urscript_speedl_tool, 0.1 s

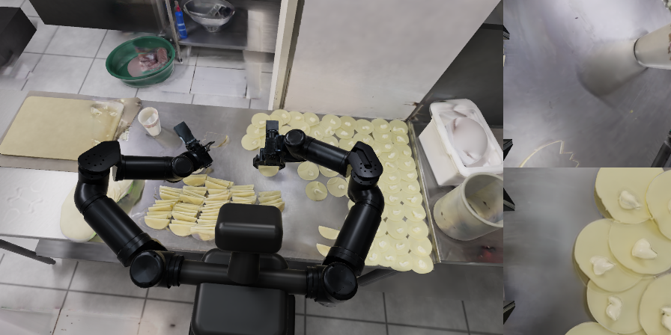R 91 1113 592, 1 99 11, 100 -1 -7, 85. L -217 1098 626, -28 86 43, 80 -4 59, 92. Camera 1148, 2 88 47, 100 -2 0

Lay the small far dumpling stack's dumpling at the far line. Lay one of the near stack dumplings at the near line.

speedl(in_tool([0.000, 0.000, 0.000, 0.00, 0.00, 0.00]), a=5) # right
rq_move(59) # right
speedl(in_tool([0.001, -0.001, -0.005, 0.00, 0.00, 0.00]), a=5) # left
rq_move(44) # left
